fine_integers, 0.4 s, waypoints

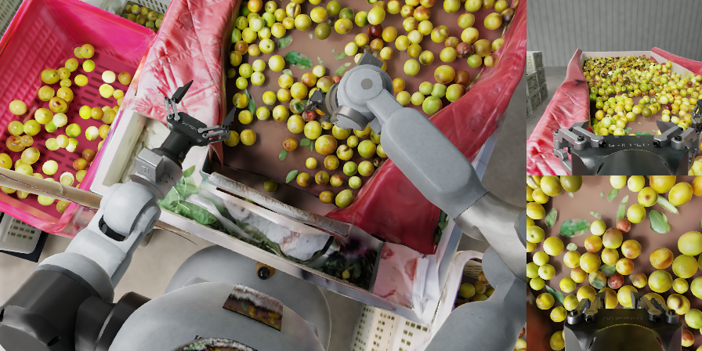R 501 19 70, 11 21 -97, -14 -96 -22, 36. L 423 227 200, 96 -13 -25, -13 -99 0, 102. Camera 140 9 1160, 16 7 -98, 37 -93 0
50123,1942,6982,-29096,2188,-1372,3650,42335,22669,19968,24203,-1549,18663,10180

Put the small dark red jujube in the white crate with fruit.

50898,2115,5385,-29026,2280,-1359,3668,42335,22669,19967,24203,-1549,18663,10180
